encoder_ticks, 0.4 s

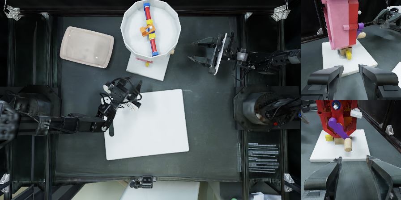R joints -65 13 64 -51 -71 9, 227 -178 97, 25 95 -20, 97 -26 1, 41. L joints -10 20 38 -80 -61 33, 115 43 77, 76 -54 -35, -57 -82 1, 29. Camera 15 -8 701, 3 -1 -100, 0 -100 1
1313,2194,2778,1473,1239,2155,41,1939,2281,2479,1139,1351,2424,29

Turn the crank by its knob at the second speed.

1312,2186,2788,1463,1239,2164,42,1939,2279,2480,1140,1350,2424,30
